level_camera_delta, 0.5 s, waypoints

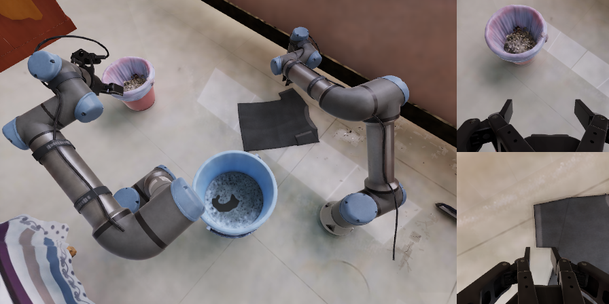R 315 1032 942, 0 100 0, 36 0 -93, 32. L -463 700 590, 3 89 46, 100 -1 -4, 88. Camera 1126, -1 90 43, 100 1 0

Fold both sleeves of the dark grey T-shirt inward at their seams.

R519565510500495500501
